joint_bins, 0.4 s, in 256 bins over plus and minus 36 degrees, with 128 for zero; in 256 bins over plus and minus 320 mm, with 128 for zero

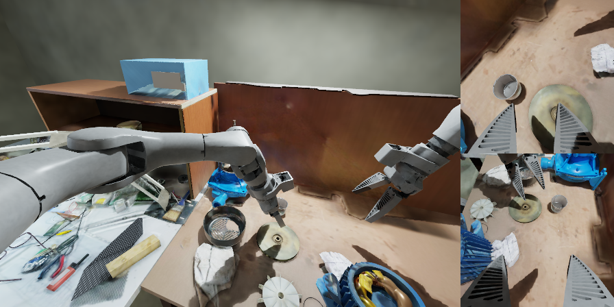R joints 85 -77 -152 -80 39 -4 71, 492 -421 203, 11 40 -91, 96 -27 0, 119. L joints -30 15 93 -87 -67 57 -4, 546 -163 95, 25 -40 -88, -96 -24 -17, 79. Base. Camera 45 22 651, 87 -1 -50, -1 -100 0

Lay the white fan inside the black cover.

128 128 128 128 128 128 128 255 94 89 165 103 132 135 83 170 128 128 128
